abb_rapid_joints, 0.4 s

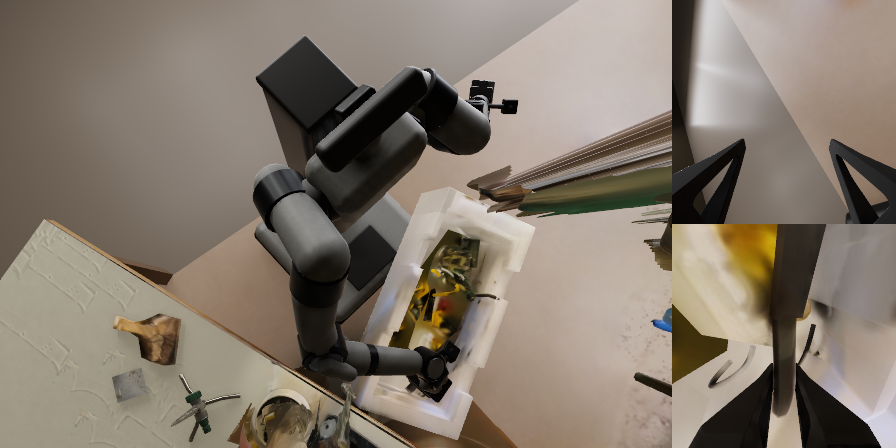R joints -27 24 -59 -71 -42 32 -62, 475 -163 -199, -2 -14 -99, 99 12 -4, 22. L joints 33 11 52 -73 -4 27 2, 34 585 -291, -8 63 -77, 61 -58 -54, 89. Torso joints 575. Base. Camera 197 -209 1134, -13 12 -98, 68 73 0
T_ROB_R: MoveAbsJ [-27.4,23.7,-58.6,-70.9,-41.5,32.3,-61.7], vmax, fine, tool0;
T_ROB_R: g_MoveTo 22.0;
T_ROB_L: MoveAbsJ [32.5,11.5,52.5,-72.9,-4.2,26.8,1.8], vmax, fine, tool0;
T_ROB_L: g_MoveTo 89.1;
Set_torso [574.8];
Set_base [0.0,0.0,0.0];

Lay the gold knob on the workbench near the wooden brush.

T_ROB_R: MoveAbsJ [-27.0,25.2,-60.4,-74.7,-40.1,38.2,-62.8], vmax, fine, tool0;
T_ROB_R: g_MoveTo 15.5;
T_ROB_L: g_MoveTo 89.0;
